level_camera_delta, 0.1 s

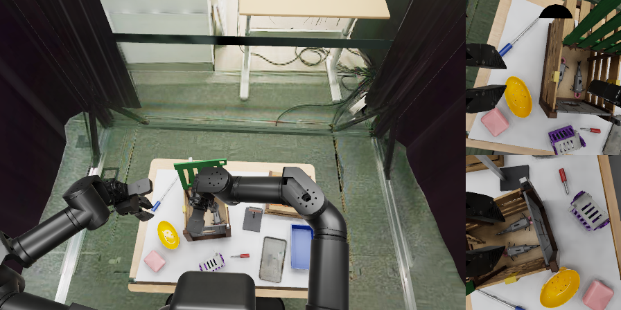R -105 1103 352, 2 100 9, -98 0 20, 41. L -319 1090 334, 25 97 6, 22 0 -98, 27. Camera 1292, 0 88 47, 100 0 0

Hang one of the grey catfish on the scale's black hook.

R498501505499497501499 L500500500500500500499
